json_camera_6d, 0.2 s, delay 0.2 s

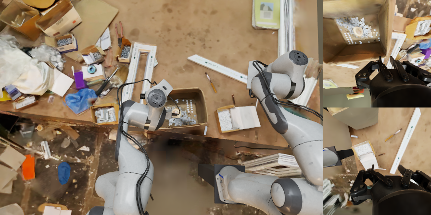R 490 -112 1016, -2 20 98, 19 -96 20, 87. L -47 -62 1029, -8 -8 99, -100 -3 -9, 36. Camera 1285, 0 -20 -98
{"right": {"position": [0.490, -0.112, 1.016], "rotation": [-0.982, -0.187, 0.019, 0.187, -0.961, 0.202], "gripper": 0.087}, "left": {"position": [-0.047, -0.062, 1.029], "rotation": [-0.036, 0.996, 0.078, -0.996, -0.029, -0.087], "gripper": 0.036}}

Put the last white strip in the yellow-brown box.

{"right": {"position": [0.494, -0.117, 1.019], "rotation": [-0.981, -0.191, 0.041, 0.195, -0.959, 0.204], "gripper": 0.087}, "left": {"position": [-0.047, -0.061, 1.029], "rotation": [-0.034, 0.996, 0.077, -0.996, -0.027, -0.085], "gripper": 0.037}}
